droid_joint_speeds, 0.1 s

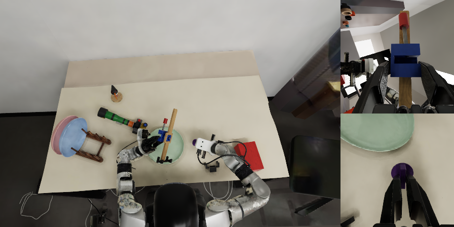R joints -38 -71 43 -11 32 19 31, 316 -132 70, 45 54 -71, 89 -31 33, 7. L joints -40 20 3 39 -80 72 -65, 310 46 191, 23 -75 62, -20 59 78, 41. Camera 29 24 1023, 43 -3 -90, -3 -100 1

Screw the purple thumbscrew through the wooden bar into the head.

[-0.06, -0.17, 0.02, -0.16, -0.90, -0.70, -0.04, 1.00, -0.01, -0.04, 0.15, 0.03, -0.12, -0.02, 0.37, 1.00]
